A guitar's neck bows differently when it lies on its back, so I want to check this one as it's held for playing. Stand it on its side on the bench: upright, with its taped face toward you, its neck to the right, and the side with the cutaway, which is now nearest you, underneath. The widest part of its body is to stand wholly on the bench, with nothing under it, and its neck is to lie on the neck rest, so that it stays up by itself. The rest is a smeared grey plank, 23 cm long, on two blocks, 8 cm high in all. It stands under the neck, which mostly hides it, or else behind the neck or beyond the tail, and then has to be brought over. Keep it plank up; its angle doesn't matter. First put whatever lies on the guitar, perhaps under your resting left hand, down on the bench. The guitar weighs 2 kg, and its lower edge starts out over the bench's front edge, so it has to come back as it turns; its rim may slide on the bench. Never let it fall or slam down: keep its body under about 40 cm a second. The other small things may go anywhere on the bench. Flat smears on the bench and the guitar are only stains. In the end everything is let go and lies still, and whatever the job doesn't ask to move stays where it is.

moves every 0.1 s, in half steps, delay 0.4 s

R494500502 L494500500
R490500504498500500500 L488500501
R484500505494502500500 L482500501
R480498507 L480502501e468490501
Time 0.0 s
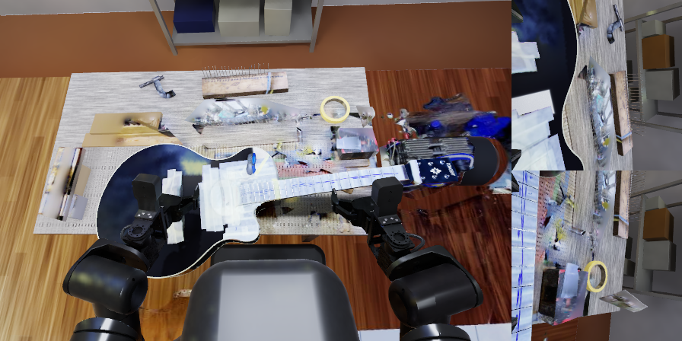C571 R550685300487558580599501516108e569678185 L437687303513559580599500484107e419679189

R475492511498500500495e496512540 L476504501e462488500
R476498507494500500495e494512546 L466506502496498502500
R481496511494502500494 L470504501
R477496513494502500500 L468498505e462486500
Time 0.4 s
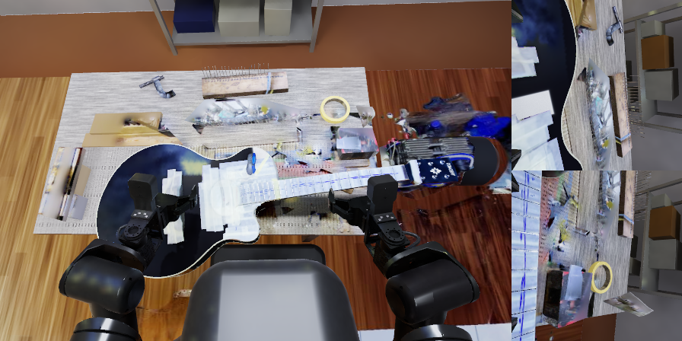C571 R548686301488560579599500515108e567679189 L436686304514558580599499484107e417679189

R475498513492502500500 L466500504500498502500e452480496
R475500515492502498500 L456506502
R469502515492500500495e509500554 L460504502498498502500
R465502514490500500495e502500552 L460504502
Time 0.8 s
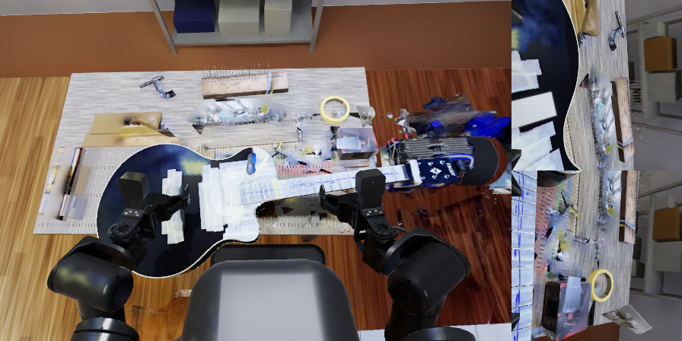C571 R541685302488564576599501514103e566681197 L431687304514559579599499484107e412677189

R465502514490500498494 L460502502496498500500e462480498
R461500514492500500500 L460502502e458476498
R461498512492500502495e524490543 L454502504
R461500512490500502500e584470550 L460504502
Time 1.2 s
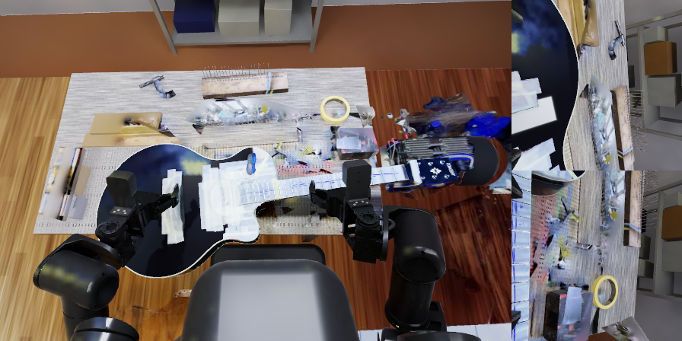C571 R536685304490568572599501512099e568682208 L423687305512560579599500485107e405674188

R465502510490500498495 L460504502498498502500
R468504509492500494500 L460504502
R466502508492500494495e596418589 L460502502496498500500e470478497
R467502511490498496500e574414596 L458502502e470476497
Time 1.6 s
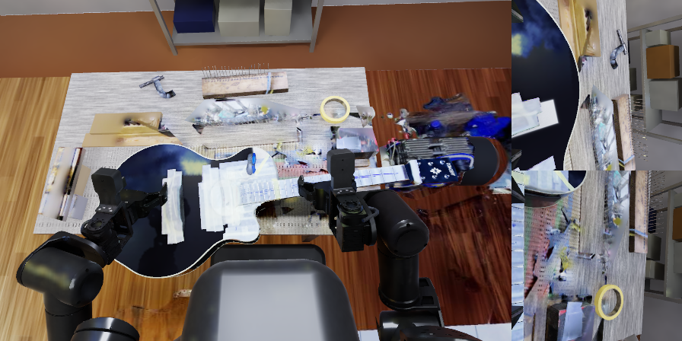C571 R528685306491573568599503511094e571680218 L416687305512561578599499485107e399670188

R467502512490498496495 L454502502
R465500514492500496500 L456504502498498502500
R461498516492502496494e510420593 L452504502
R461498516490502496500e496420592 L450502504498498502500
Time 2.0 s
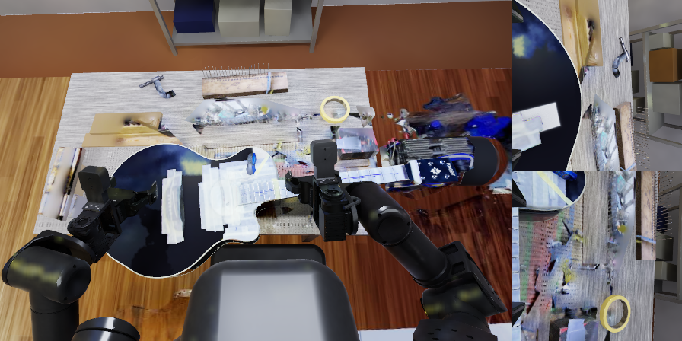C571 R521686308492578562600503509088e590667234 L409687306512562577599499486107e394667187

R453498520488500493492 L438502503496496502500
R441496523486502495494 L430502505
R423496528482504497490 L414502506496496500500
R410496532478504495492 L400504505494496500500
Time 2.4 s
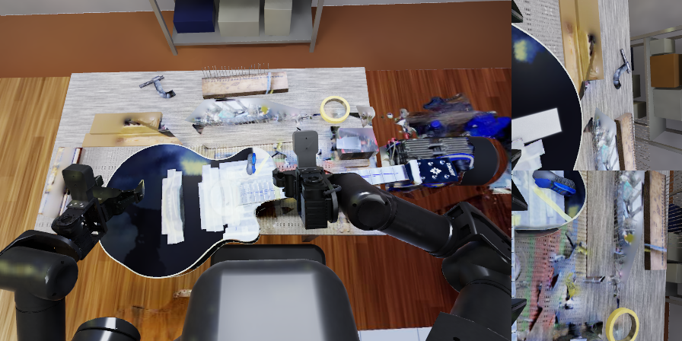C571 R512686310493583555600503508083e594652252 L400687307511563577599500486107e390663187

R412494532480504495489e405446572 L387500509496496502500
R423494530482504497493 L387502509494496502500
R447496522488502497494 L386504507494496502500
R465498514494502498500 L386502507496496502500
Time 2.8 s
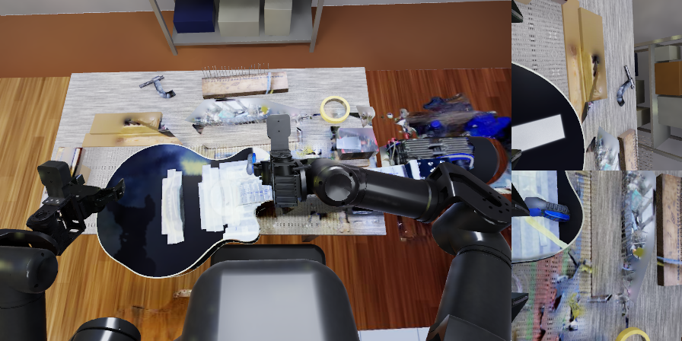C571 R499687314496590543600502505073e584641268 L385687308510565575599499488107e384658188

R486500507e483460517 L392512505494494502500
R496500502e499452516 L398520505494494502500
R506494506 L422532504494496502500
R504498502 L440542503
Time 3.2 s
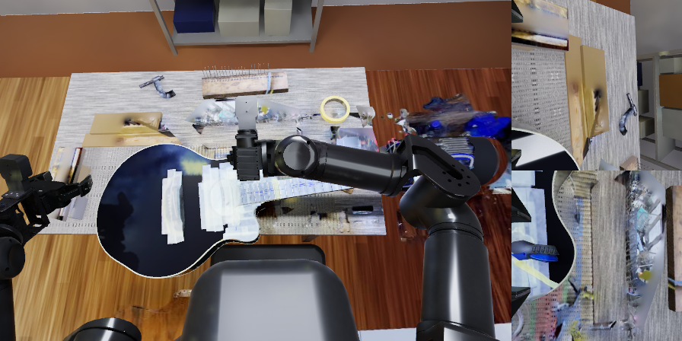C571 R485686318499595532600500503064e568634278 L363687310509567574599499489107e377650191

Re502468508 L466540502
Re502458510 L482534499
R506496504 L494518502
L498506500
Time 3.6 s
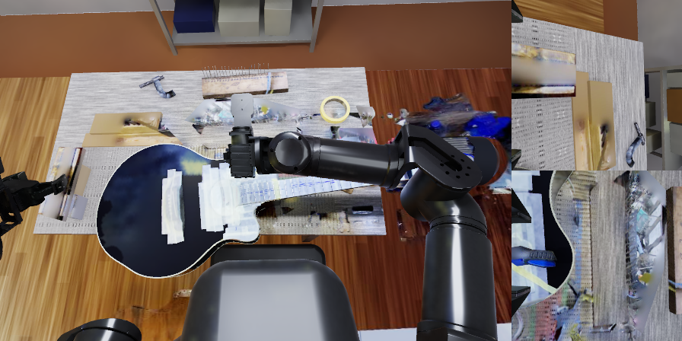C571 R483686319500595532600500503063e567628280 L344691312505570571600500492107e372645195

hold
hold
hold
hold
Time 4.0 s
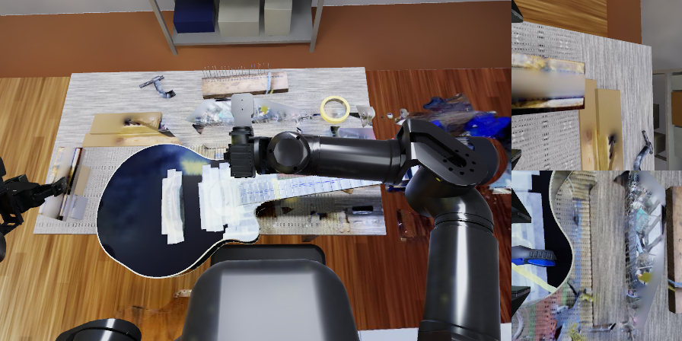C571 R484686319500595532600499502063e567624281 L341697312505570571600500492107e372645197

hold
hold
hold
hold
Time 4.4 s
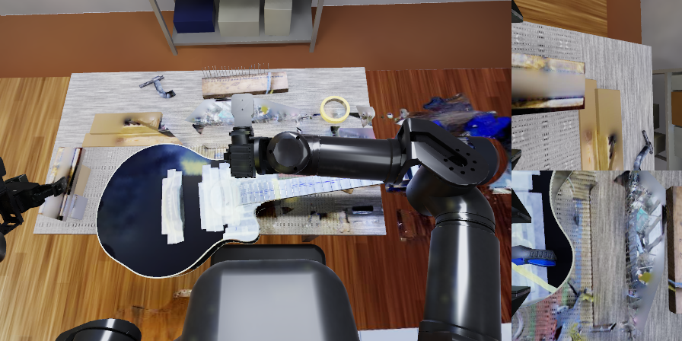C571 R484686319500595532600500503063e567623281 L341697312505570571600500492107e372645197

R500510500 L500510502
R498522502 L500522502
R500544502 L500546498
R498558500e490498502 L500562498
R500556498e488494503 L502564496
R504542502 L502554498
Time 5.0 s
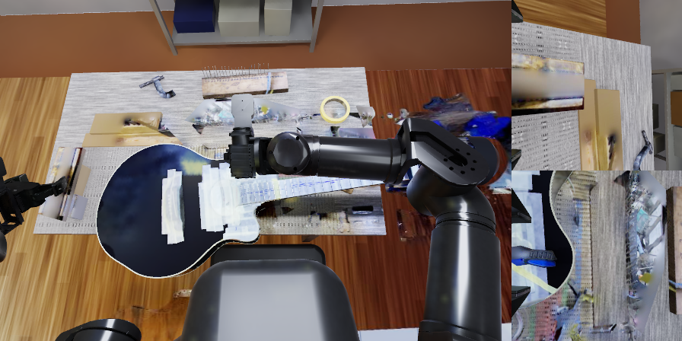C571 R484687319499595532600500503063e567623281 L341698312505570571600501492107e372646197

R500524502 L502536500
R498514498 L502524498
R496506500500500500460 L500510500498498500460
R498504500500500500460e496492502 L500506498498498498460
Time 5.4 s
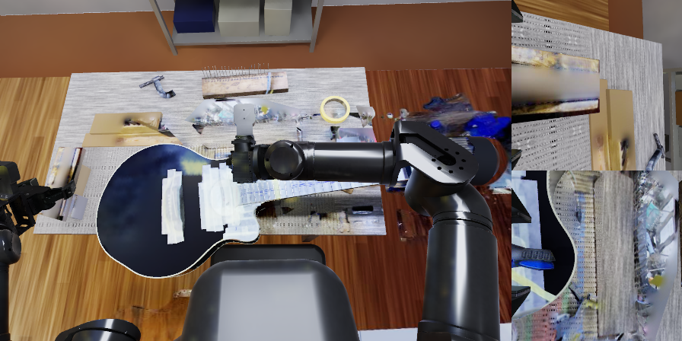C571 R484697319499595531600500502063e565624282 L340708312505570571600501492107e373648199

R498502500500498500460e498490502 L502502500500500498460
R498498500500498500467 L502502500500500500460
R496500498500500500474 L502504500500500500460
R498500498500500500474 L502504500500500500460
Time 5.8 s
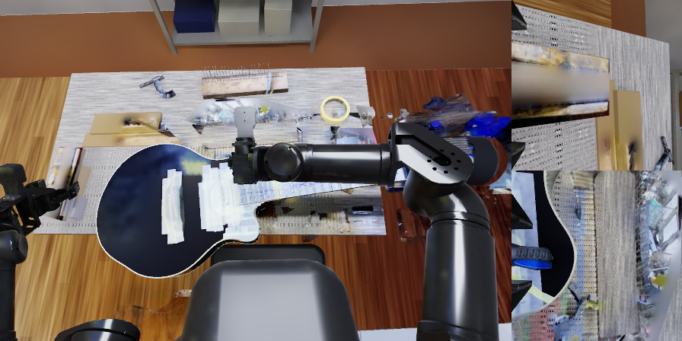C571 R484700319499595531600500502042e565625281 L340712312505571571600501493089e374649199

R498500498500500500474 L502502500500500498460
L502502498
L502502498
hold
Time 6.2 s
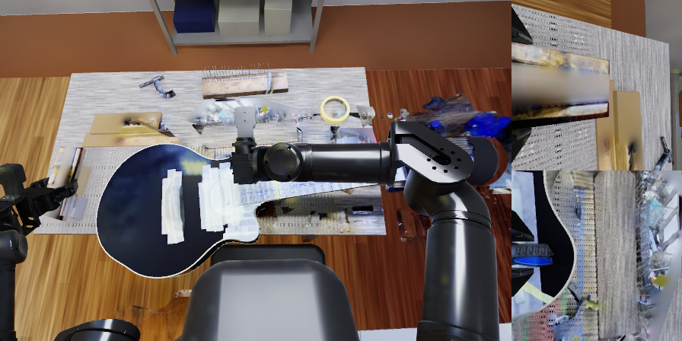C571 R484700319499595531600500502027e565624282 L340712312505571571600501493078e374649199

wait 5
R504486498500496500490 L502490500
R508474496500494500490 L504478500
R528458493500486500490 L506444502
R547450484500478500490 L508410508
R573460475502474502490 L513378519504502506490
R590474466502470502490 L519368519504502506490
R604490459500466498490e604468453 L533376522506502508490
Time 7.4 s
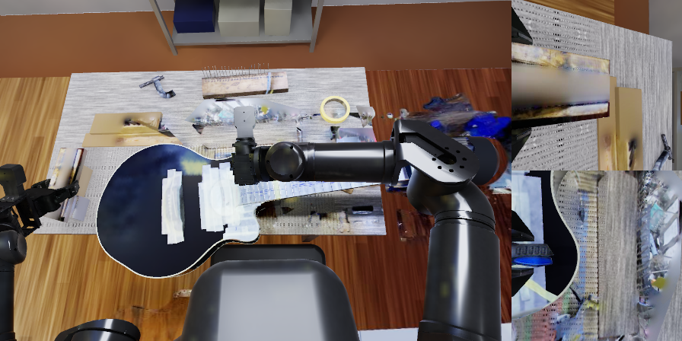C571 R485697317498595531600500507027e568622281 L342711310507572569600497493078e374649199

R606496455500466498490 L545392522506502506490
R610498455500466500490 L575424528506504504490
R610498455500466500490 L591444534506504506490
R610496455500468498490 L611468533506504504490
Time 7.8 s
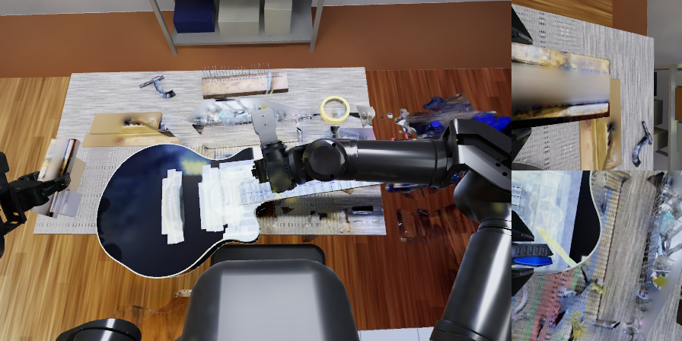C571 R499691311491595530596500528027e584615276 L348692311507572569600497493078e372645197

R608496453500468500490 L615478533506504504490
R608498455500468500490e573504401 L621480534506504502490
R608498455500468498490e565508397 L616478535506504502490
R590512460500472500490 L614478535506504502490e527534557
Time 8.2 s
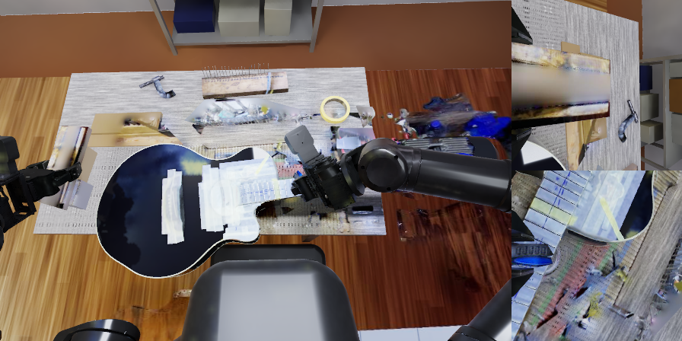C571 R521690301483595526585500553027e604611262 L365681315507573568600498491078e373647201

R576524465502478500490 L608478535506502502490e523524555
R555548473500484500490 L599482533506502502490
R539566478498488500490 L599484531506502502490
R523588481496490500490 L603484531506502502490
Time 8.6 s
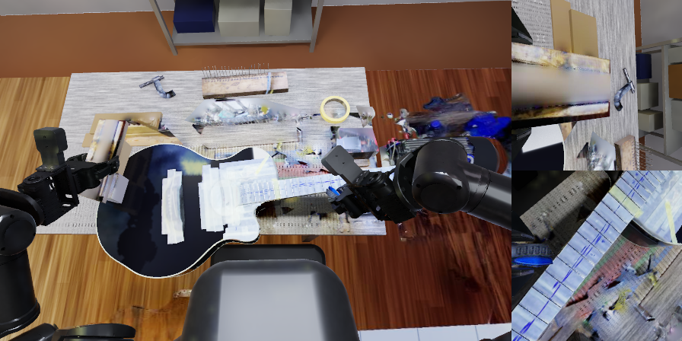C571 R542691291477595521569500573027e617610244 L390681319509573568599498489078e380658210

R515600485496492500490 L607486531e512498551
R511598484496494500490 L613488531502502502490e502486550
R509588484 L611494527500504504490
R507564488 L619492530
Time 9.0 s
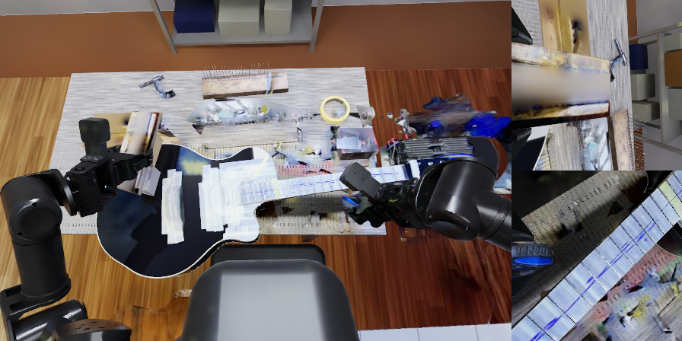C571 R552701288474595520559499581027e622613233 L412680324509572569599499487078e387664221

R506544492 L619488532504502500490
R504524498498500498505 L623488530e551504566
R504514498e498514498 L621488530504502502490e555498565
R504506500500500500520e500510494 L617490529504504502490
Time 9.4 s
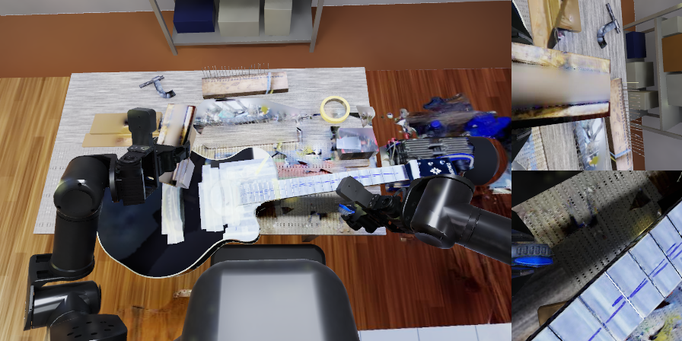C571 R554719286473595518555500583027e621618234 L437680329511572568599499485078e392665233

R504504498500500500520 L619490530
R506490498500500498518 L617490531504500502490
R506478500498500498508 L619488530502502502490
R508446504500498498500 L619488530
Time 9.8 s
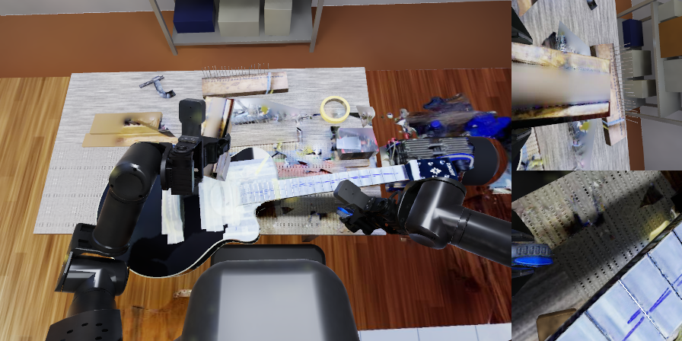C571 R553723286474595517555500584029e620620235 L463680333512572569599499483078e405668245

R510420506 L617488531504500500490e568470553
R512396511502496498500 L617490529504502500490e562462553
R513384513500496496500 L613490531
R521394521502494494500 L595504526
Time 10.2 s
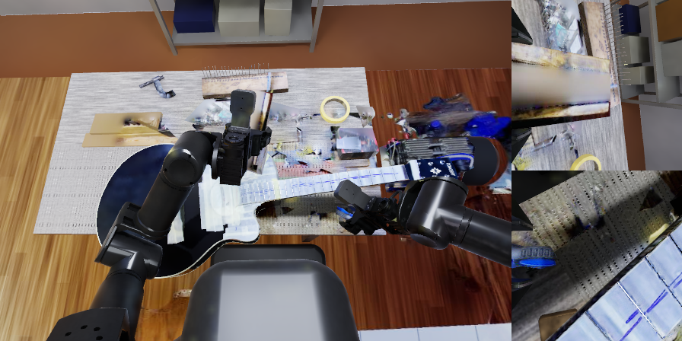C571 R554720285475595516554500584049e621619234 L488680338514572568598499481078e424668255

R531410525502490492500 L575518524502500502490
R545438526501488488508 L541538518e513478521
R553460530501486488508 L521544515e491484516
R561482529499484486512 L497554514506498504490
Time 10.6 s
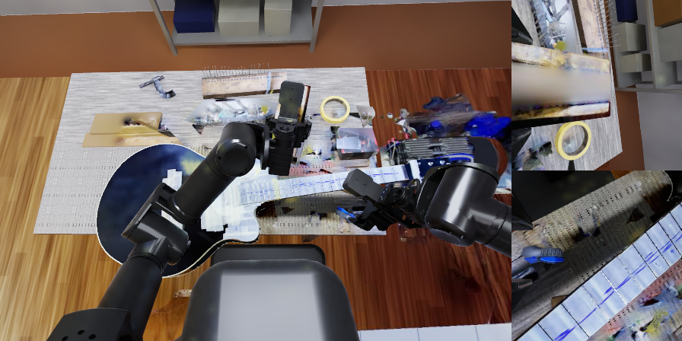C571 R556701285476596514551501586049e623613231 L513680343516571568598499479078e438662264

R569494527497484484509 L491558512
R569500529497484486512 L490560508
R573502531497484486509 L488560505e486504497
R581504530495482484514 L488554501e486500501
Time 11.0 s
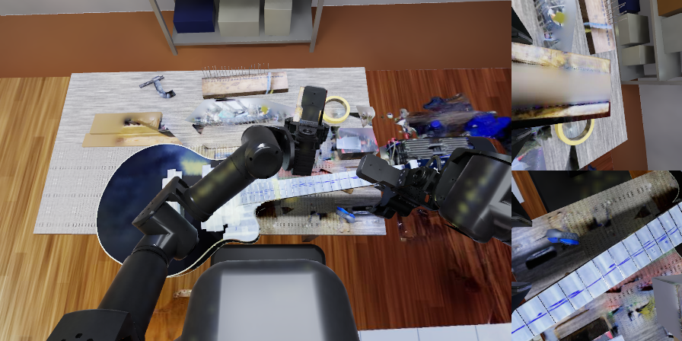C571 R565689291483598511541497591057e623609229 L523690344516572568597499478078e443660266

R587504534495482482510 L488548501
R598502539495480480517 L492534502
R604502543495476478512 L490530496
R608506545495474476517e498512506 L492518498
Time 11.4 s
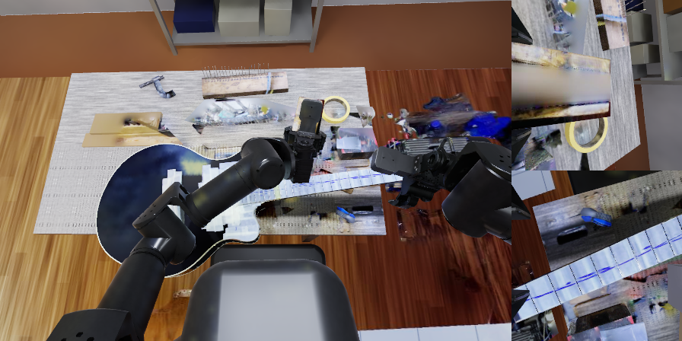C571 R579689298492599507527495596071e624609228 L523703344516572568598499478078e442662264

R606508545493474476512e495514514 L490510502
R589522534493478480512 L492498508e487488513
R573532527495482484507 L492498508e487484515
R545530516496488490500 L492498508502500502518
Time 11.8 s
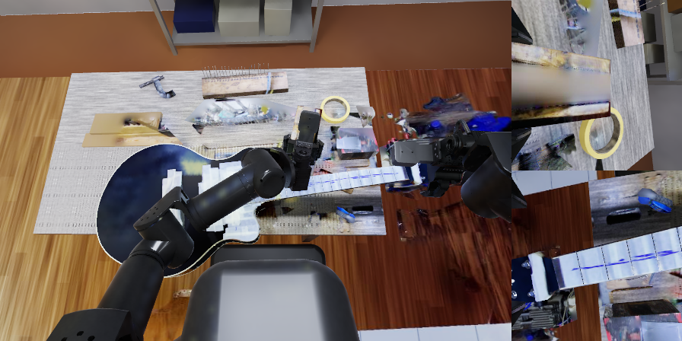C571 R599689306507600504507496600090e624610228 L523711342516571568597500478078e441663263

R526526507498494494500 L492498508502498502518
R510514502 L490492508502498502516
R506504498 L490486508502500502505
R504500498 L492458502502504502500e479480519
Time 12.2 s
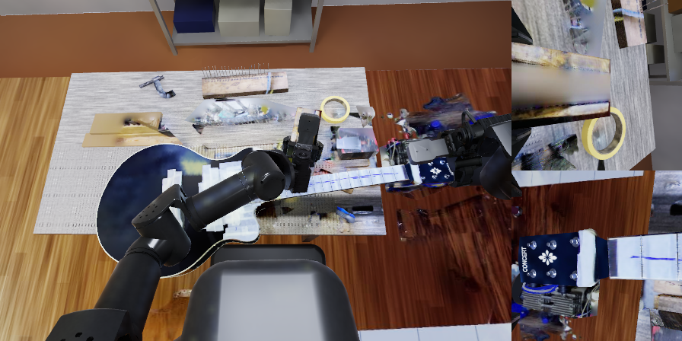C571 R615693314520598503490499599103e623612231 L523712341516571568598499478079e440662264

R504500498 L490434500502506502500e473472525
R504500498 L492410498504512502500
R504500498 L492400492502514502500
L491412486502522502500
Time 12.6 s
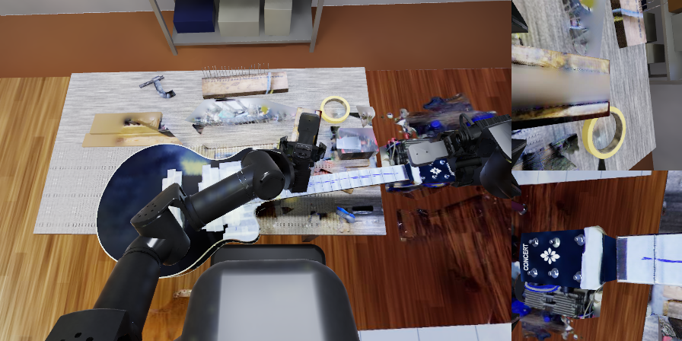C571 R616695314522598503487500599104e622613232 L523710341516572568597499477096e439661265

L489434477502530502500
L483466469500536504500
L484482463500540504500
L480492459500542504495
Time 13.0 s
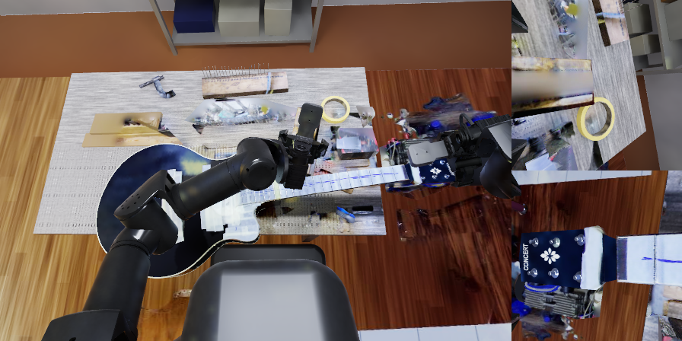C571 R617695314522598503487500599104e622613232 L522695337522573565594500467096e433656269

L482496455500542504495
L480496457500542506495
L482496455500544506500
L482494459500542506500
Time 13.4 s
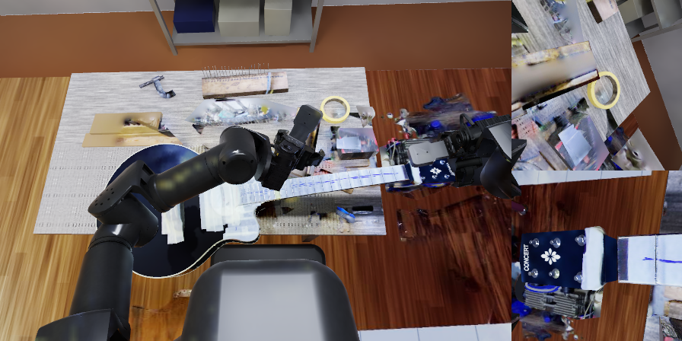C571 R617695314522598503488500599104e622613232 L521689328539574554581501441095e423650272

L482496457500542506500
L482496457500542504500
L482500457500542504500
L484508461502540506495
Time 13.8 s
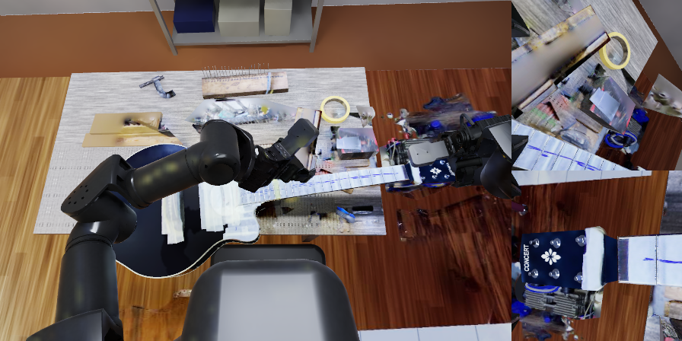C571 R617695314522598503488500599104e622613232 L519689317553577537557500418090e414644273

L484516463502536506495
L487516475500524504500e488494497
L491516488500514502500e492502496
L496508496
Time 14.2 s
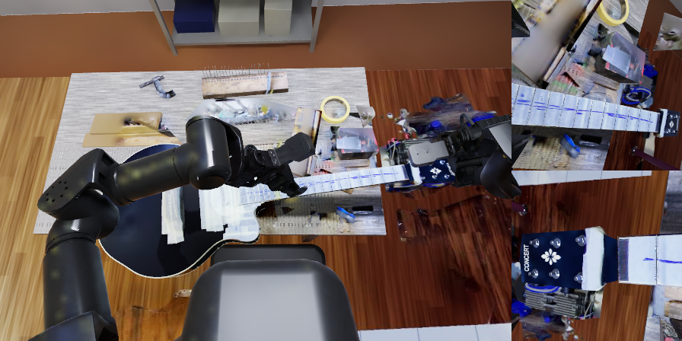C571 R617695314522598503488500599104e622613232 L516689307560578517528500404089e408638274

L496504502
L498500504
L498498506
L498498506
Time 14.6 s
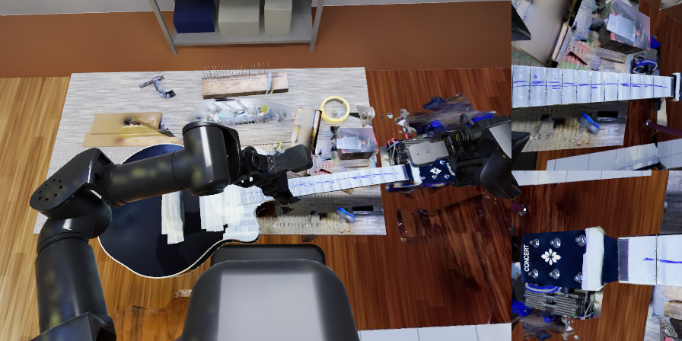C571 R617695314522598503488500599104e622613232 L515692301560580506511499401085e406636274

L496498506
L498498504
hold
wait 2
R500510500
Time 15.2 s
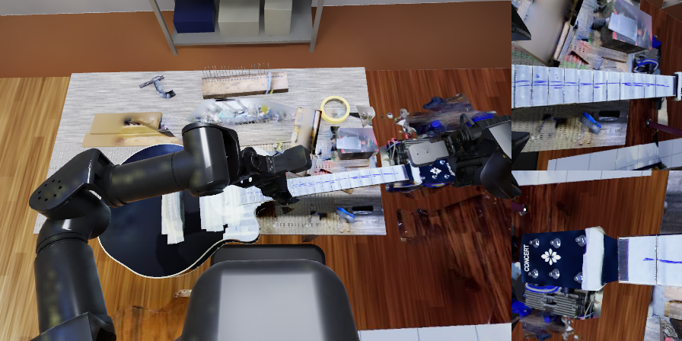C571 R617695314522598503488500599104e622613232 L514693301560580506511499401085e406636274

R500520502
R498542502
R496558502
R496568500
R496568500
R496558500
